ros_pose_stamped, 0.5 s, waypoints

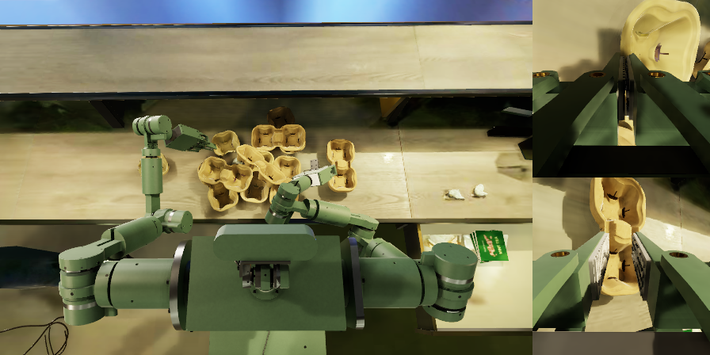R 405 -227 153, 48 -48 -73, -2 -84 54, 20. L 543 213 48, 18 -52 -84, 28 -79 55, 1. Camera -40 -5 1270, 35 0 -94, 0 -100 -1
right_pose: {position: {x: 0.4046, y: -0.2268, z: 0.1529}, orientation: {x: 0.929, y: 0.058, z: 0.239, w: 0.275}}
right_gripper: {position: 0.0205}
left_pose: {position: {x: 0.5431, y: 0.2134, z: 0.0481}, orientation: {x: 0.944, y: 0.162, z: 0.049, w: 0.283}}
left_gripper: {position: 0.0009}

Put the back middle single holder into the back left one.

right_pose: {position: {x: 0.4046, y: -0.2268, z: 0.1531}, orientation: {x: 0.929, y: 0.058, z: 0.240, w: 0.275}}
right_gripper: {position: 0.0222}
left_pose: {position: {x: 0.5465, y: 0.2145, z: 0.0640}, orientation: {x: 0.944, y: 0.163, z: 0.049, w: 0.283}}
left_gripper: {position: 0.0020}
